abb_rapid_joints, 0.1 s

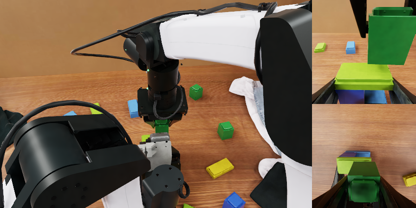R joints 30 109 89 -61 4 30, 349 -61 120, 16 2 -99, 0 -100 -2, 30. L joints -60 135 45 81 -61 -8, 338 -41 53, 100 3 -8, 3 -100 0, 61. Camera -56 -36 543, 75 -3 -66, -6 -100 -3
T_ROB_R: MoveAbsJ [30.0,108.9,89.2,-61.0,4.1,29.6], vmax, fine, tool0;
T_ROB_R: g_MoveTo 30.3;
T_ROB_L: MoveAbsJ [-60.0,135.3,44.8,81.5,-61.1,-7.5], vmax, fine, tool0;
T_ROB_L: g_MoveTo 61.3;

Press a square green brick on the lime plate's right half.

T_ROB_R: MoveAbsJ [30.3,109.4,88.9,-60.7,4.1,29.4], vmax, fine, tool0;
T_ROB_R: g_MoveTo 19.5;
T_ROB_L: MoveAbsJ [-60.0,135.4,44.8,81.7,-61.1,-7.5], vmax, fine, tool0;
T_ROB_L: g_MoveTo 50.6;
